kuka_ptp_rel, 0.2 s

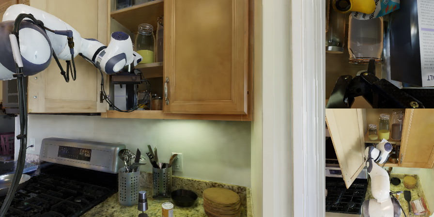R joints 9 28 -3 -62 35 144 -38, 860 160 648, 77 41 -49, -47 88 -1, 87. Camera 18 -440 512, 91 42 1, 42 -91 1

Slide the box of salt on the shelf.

PTP_REL {A1 -0.40, A2 0.60, A3 -0.20, A4 1.07, A5 0.04, A6 -0.88, A7 0.10}
GRIP(87.4)
